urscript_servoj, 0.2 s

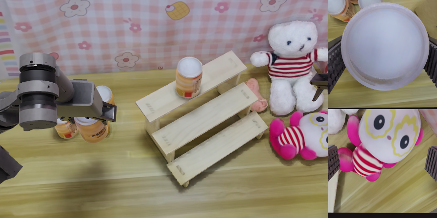R joints -57 93 132 -109 -10 141 16, 446 -410 173, -2 0 -100, -69 -72 2, 81. L joints 22 95 -58 -109 -50 133 -83, 406 172 254, 26 -3 -96, -9 -100 1, 63. Camera 21 30 957, 49 -3 -87, -5 -100 0
servoj([-0.9947, 1.6306, 2.3007, -1.9054, -0.1763, 2.4615, 0.2724]) # right
rq_move(0) # right
servoj([0.3829, 1.6565, -1.0066, -1.9050, -0.8692, 2.3202, -1.4444]) # left
rq_move(56) # left

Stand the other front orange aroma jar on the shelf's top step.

servoj([0.3765, 1.6582, -1.0083, -1.8996, -0.8725, 2.3199, -1.4444]) # left
rq_move(90) # left
